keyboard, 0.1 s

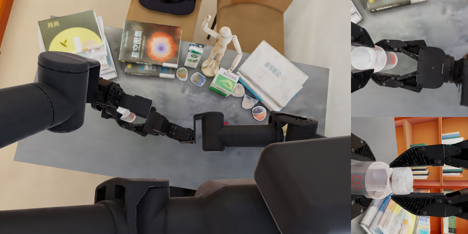R -152 766 118, -91 22 34, 35 1 93, 53. L -143 701 116, 5 100 -2, -30 0 -95, 39. Camera 883, 5 99 12, 100 -5 0

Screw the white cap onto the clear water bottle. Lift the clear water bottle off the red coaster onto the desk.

R> x3 L> e4 x11
